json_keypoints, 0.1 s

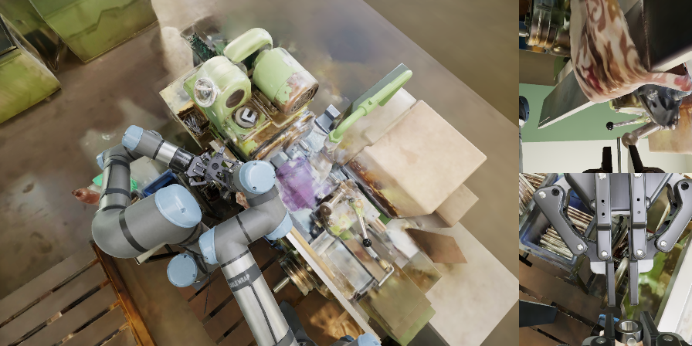R 350 356 548, -8 40 -91, 96 27 3, 22. L 341 389 523, 26 -88 -41, 96 27 3, 15. Camera 276 148 1338, 20 17 -97, 62 -78 0
{"right": {"points": [360.4, 307.7, 657.6, 330.1, 350.5, 547.5, 370.9, 362.0, 549.0]}, "left": {"points": [309.9, 493.8, 571.8, 357.5, 393.3, 523.3, 323.7, 384.0, 522.2]}}

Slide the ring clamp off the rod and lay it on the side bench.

{"right": {"points": [360.6, 307.8, 657.4, 341.0, 353.5, 547.8, 360.4, 359.0, 548.4]}, "left": {"points": [312.1, 489.0, 570.1, 360.1, 388.7, 521.6, 325.9, 379.2, 520.3]}}
